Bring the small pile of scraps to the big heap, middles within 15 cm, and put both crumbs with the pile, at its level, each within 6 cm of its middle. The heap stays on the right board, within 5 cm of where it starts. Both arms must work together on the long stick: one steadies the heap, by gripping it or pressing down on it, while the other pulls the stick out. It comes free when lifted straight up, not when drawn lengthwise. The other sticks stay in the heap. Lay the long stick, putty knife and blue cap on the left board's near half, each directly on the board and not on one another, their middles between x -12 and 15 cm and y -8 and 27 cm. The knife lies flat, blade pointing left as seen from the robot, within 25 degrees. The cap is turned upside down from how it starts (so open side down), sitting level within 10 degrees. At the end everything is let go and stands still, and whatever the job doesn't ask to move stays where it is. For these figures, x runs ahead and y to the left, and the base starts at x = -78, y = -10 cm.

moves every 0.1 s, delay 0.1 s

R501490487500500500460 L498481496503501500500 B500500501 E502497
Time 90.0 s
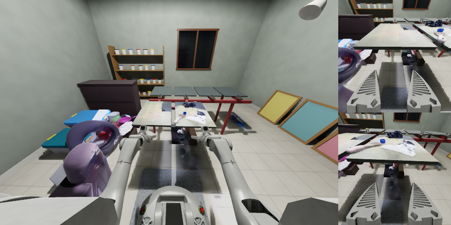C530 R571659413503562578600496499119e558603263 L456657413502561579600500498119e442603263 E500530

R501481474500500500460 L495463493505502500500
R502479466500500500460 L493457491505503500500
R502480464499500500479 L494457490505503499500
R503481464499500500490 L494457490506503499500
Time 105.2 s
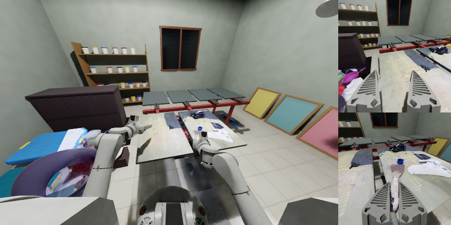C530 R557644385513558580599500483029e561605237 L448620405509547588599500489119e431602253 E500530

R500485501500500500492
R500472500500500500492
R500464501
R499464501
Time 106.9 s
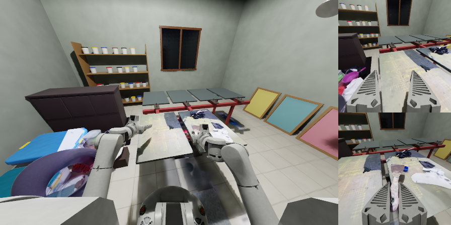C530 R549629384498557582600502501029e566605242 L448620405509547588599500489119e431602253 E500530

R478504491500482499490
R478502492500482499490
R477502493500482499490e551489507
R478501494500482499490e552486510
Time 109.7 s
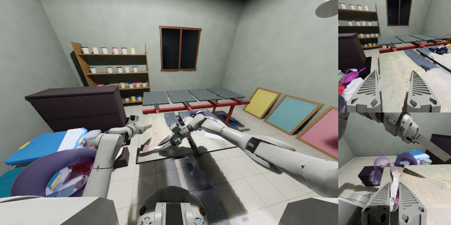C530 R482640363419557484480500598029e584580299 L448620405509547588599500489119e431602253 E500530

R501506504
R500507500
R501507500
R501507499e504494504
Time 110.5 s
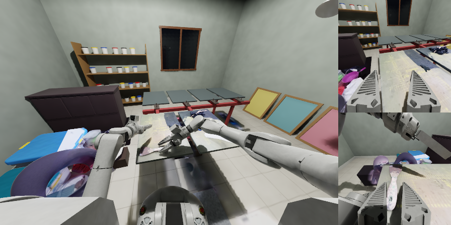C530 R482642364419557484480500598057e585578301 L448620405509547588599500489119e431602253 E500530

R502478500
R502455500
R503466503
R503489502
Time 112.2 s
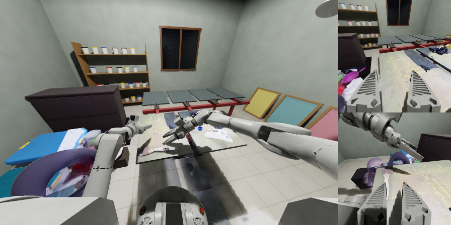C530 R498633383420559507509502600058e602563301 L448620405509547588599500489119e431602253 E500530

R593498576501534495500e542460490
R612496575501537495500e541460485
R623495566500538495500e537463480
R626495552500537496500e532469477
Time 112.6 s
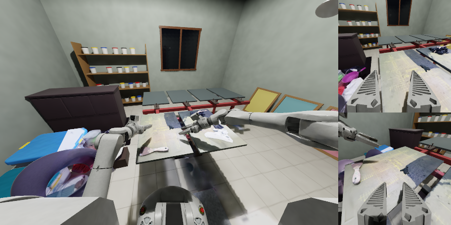C530 R537635407435564540553502585058e615552296 L448620405509547588599500489119e431602253 E500530

R615495536500532497500e526475477
R592496521500525497500e518482481
R556495512501515498500e511489488
R522497503500506500500e504495495
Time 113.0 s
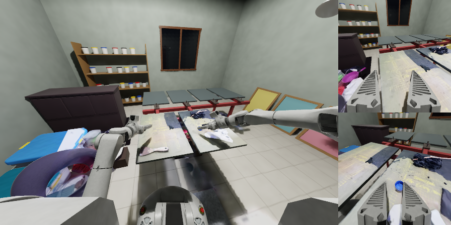C530 R575635417456567560580500559058e624544289 L448620405509547588599500489119e431602253 E500530

R504498501
hold
hold
hold
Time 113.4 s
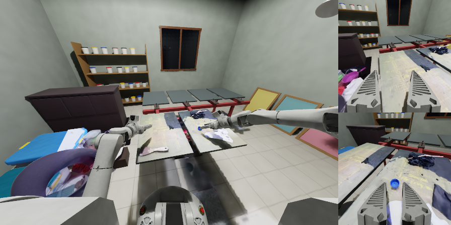C530 R575634418456567560581500559058e624543289 L448620405509547588599500489119e433602253 E500530

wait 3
R497506504 L500499500500496492494
R494513509 L500499500499491484494
R494518508 L504501500498490481488
R493517507500499499500 L506499501498491480488
R494513506 L505498501498490480488
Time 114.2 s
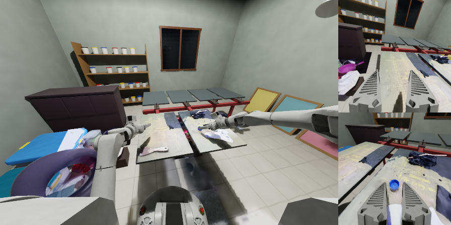C530 R573640422457567560581499559058e621546293 L447620405508547588596473505100e446604254 E500530

R495511505 L505498501498490480488
R496509504 L507497501499491480488e531498505
R496507503 L506497501499491481488e527497505
R497505502 L503499500498490481488
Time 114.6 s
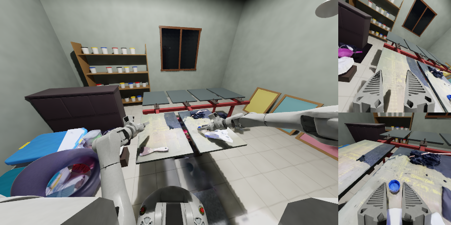C530 R572643423457567560581499559058e619548295 L447620405508547588586452518082e457604255 E500530

R498504502 L505498501498490481488
R499503501500500501494 L507495502499491480488e513497502
R499501501500500501494 L504498502499491481488
R500501500500500500488 L497501501498490482492
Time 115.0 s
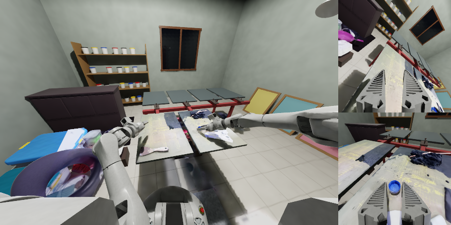C530 R571644424456567560581499559048e618549296 L449619405510546588563428531060e465603256 E500530

R500501500500500500488 L499501500497490482500
R500501500500500500488 L498503499497489482500
R500501500500500500488 L498503499498489482500e496502492
R500501500500500500488 L499504499497490481500
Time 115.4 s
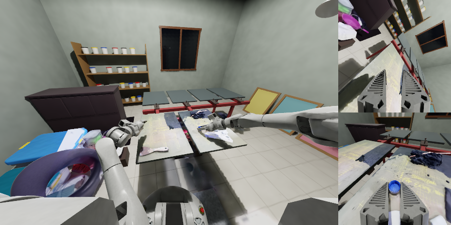C530 R571644424456567560581499559041e618549296 L449619405509546588536416540059e465603254 E500530

R501501499500500500494 L497505499497490482500
R501492499500500500494 L504497498500495483500e495502492
R501483499500500500494 L510493494503500484500e490503488
R488477498500497502504 L507495492503501487500
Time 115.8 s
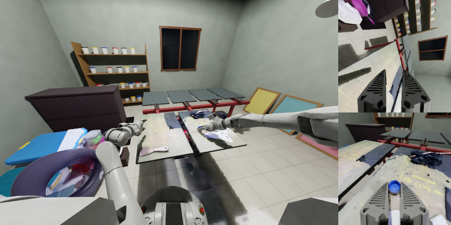C530 R571641423456567560581500559041e618548295 L451617404515542589515410540059e464604252 E500530

R476477495500495504500 L507496493503501488500
R478483495500495504500 L507497495502501491500e487503489
R477482495500495504500 L509496495502501490500e481504487
R472480494501494505500 L506497494502501489500
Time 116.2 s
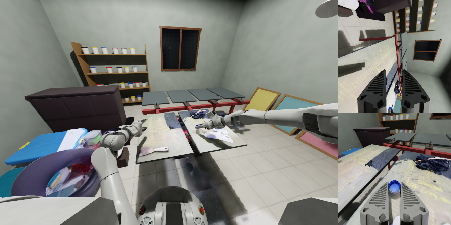C530 R560634420447564556575505566041e619545295 L455614402524535591499407536059e460604247 E500530

R477482495501495504500 L505499495502501492500
R477482495500495504500 L506496495502501491500e486502489
R471478494500494506500 L510493494503502488500e482502486
R476482495501495505500 L503499495502501491500
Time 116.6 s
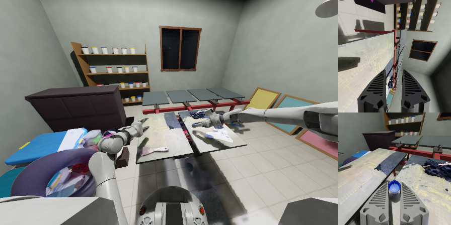C530 R551628417439560551570510571041e619545296 L458611400530527592486406532059e455605243 E500530

R475483495501494504500 L505499495502501491500
R470479494500493505500 L507494495503501489500e486500488
R476481496501495504500 L508495495502501491500e480500487
R477482496501495504500 L503500494501501492500
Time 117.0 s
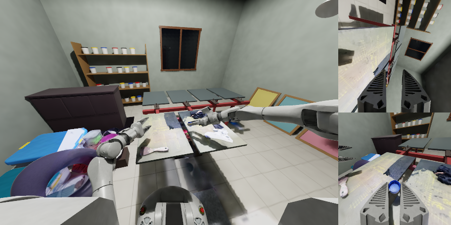C530 R542623415433557547564513576041e618544297 L461608399534519592475407529059e452605240 E500530

R471479493500494506500 L506496494502501489500
R476481496501495505500 L506497496502501491500
R477482496501495504500 L508495495503501490500e484499490
R472480494500494505500 L509493494503502488500e480498489
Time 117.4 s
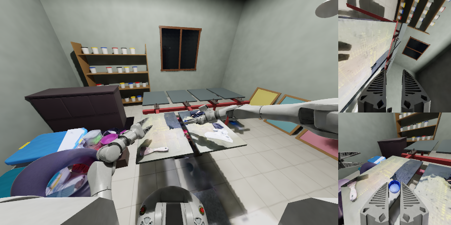C530 R532617411426553541557517580041e617544299 L464604397538509592462411525059e449605237 E500530

R477482496500495504500 L503502494501501492500
R477483496501495504500 L505498496502501492500
R472479495501494506500 L510493495503502489500
R477483496501495505500 L508495495502501491500e491499495
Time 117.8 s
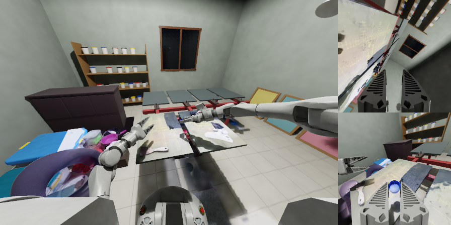C530 R522610409419547535548521585041e615544301 L466603395541501591451416523059e445605234 E500530

R477486494500495504500 L508494495503501490500e489498494
R472483492500494505500 L506496494503501489500
R476485494500495504500 L507497495502502491500
R477486494500495504500 L509495495502502491500
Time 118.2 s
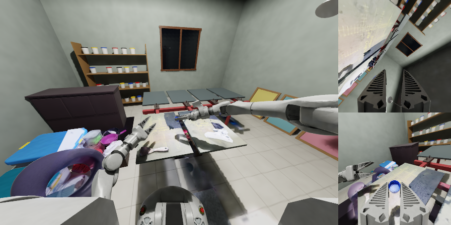C530 R512605406414542529541523588041e612544304 L469600393542492590440423521059e444604233 E500530

R472482492500494505500 L510492495503502488500
R477486494500495505500 L508493496503501490500e494499499
R477486494500495505500 L508493496503501491500e492499500
R472483492500494505500 L507495495503502489500
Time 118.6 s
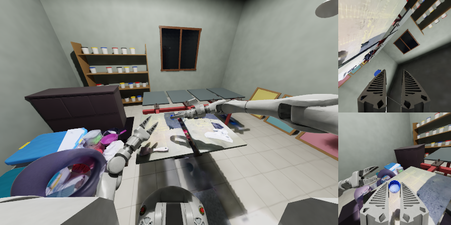C530 R503599403410537522532526591041e608545307 L473597392542481589429432519059e444604233 E500530

R476485493500495504500 L507496496502502491500
R477486494500495504500 L507494496502501491500
R476485494500494505500 L508491496503501490500
R477486494500495504500 L508493496503501491500e497500504
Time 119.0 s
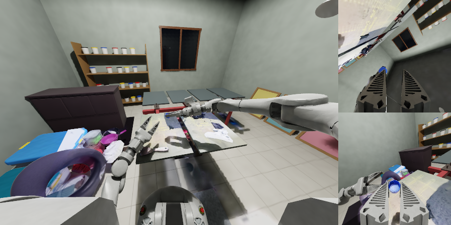C530 R492592400406530513522528593041e603546310 L476594390540471587420443518059e443604234 E500530

R486493496500498502500 L504495498502501495500e493500503
R489493497500498502500 L502498498501501496500
R488492496500497503500 L503496498502501495500
R488492497500497503500 L504495498502500495500
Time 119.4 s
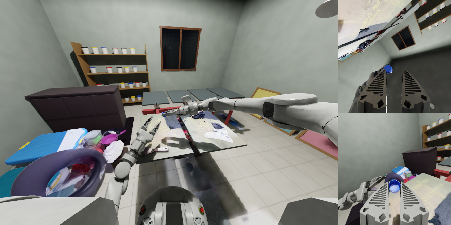C530 R487589399404527510518529594041e599547312 L477593389539467586417448518059e443605235 E500530

R490493497 L503495499501500496500
R492494498500498501500 L503496499501501496500e496500502
R493494498 L502497498501501497500e495500502
R494495500500499501500 L501498499
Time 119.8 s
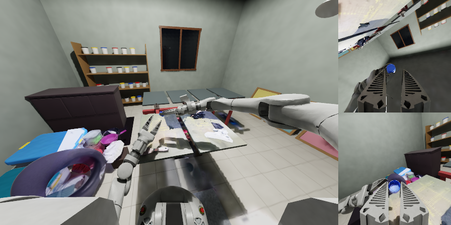C530 R484588398404526508515529594041e597547313 L478592388538465585415451518059e443605236 E500530

R495495499 L501497499501500498500
R495495499500499502500 L502497499
R495495498 L502497499501500497500
R496496499 L501497499
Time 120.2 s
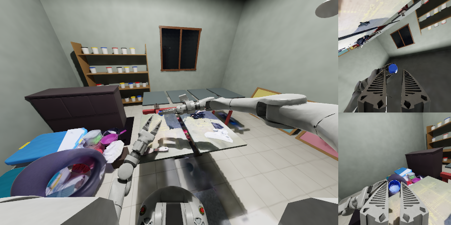C530 R483587397403525507514529595041e596547314 L479592388537463585414453517059e443605236 E500530

R497497500 L501498500
R498497500 L500498500
R499498500 L500498500
R499498500 L500498500
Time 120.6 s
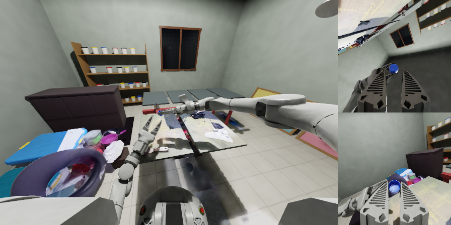C530 R482587397403525506514529595041e596547314 L479592388537463585413453517059e444605236 E500530

R499498501
R500498501
R500498500
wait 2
L504496509
L508494516
L508495518
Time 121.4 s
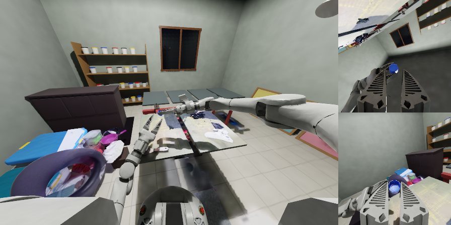C530 R482586397403524506514529595041e596547314 L480590391537462585413454517059e444605238 E500530

L504499511
L503499509
L504500509
L505499509e495500508
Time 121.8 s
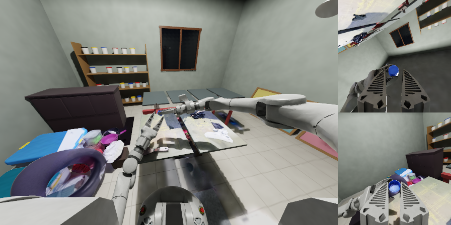C530 R482586397403524506514529595041e596547314 L482588395537461585413454517059e445605242 E500530

L504500508e494499507
L501502507
L501501506
L502501506
